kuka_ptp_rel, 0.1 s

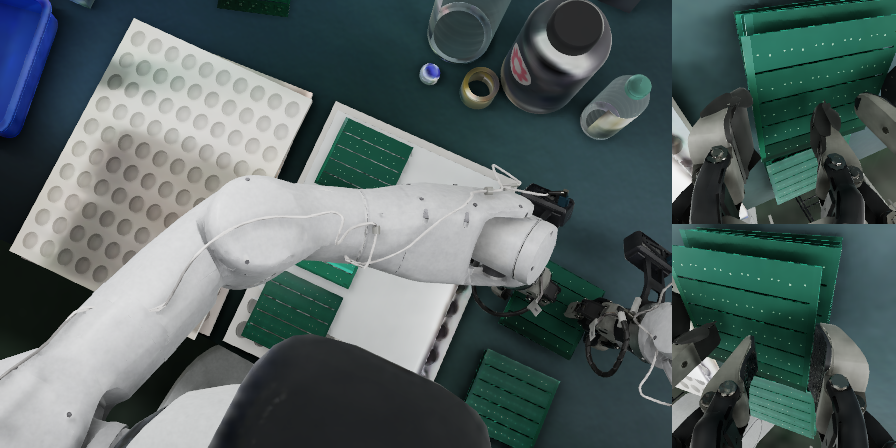R joints 17 -29 -46 -95 41 14 39, 370 -280 57, 4 36 -93, -8 -93 -36, 37. L joints 10 -106 16 -48 -49 38 -34, 376 -198 56, -2 -37 -93, -8 -93 37, 38. Camera 181 18 1255, 14 6 -99, 41 -91 0

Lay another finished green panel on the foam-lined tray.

R: PTP_REL {A1 -0.06, A2 0.08, A3 0.01, A4 -1.87, A5 0.13, A6 1.28, A7 -1.17}
R: GRIP(37.0)
L: PTP_REL {A1 0.08, A2 2.50, A3 -0.45, A4 -4.37, A5 -0.40, A6 1.29, A7 1.92}
L: GRIP(36.9)
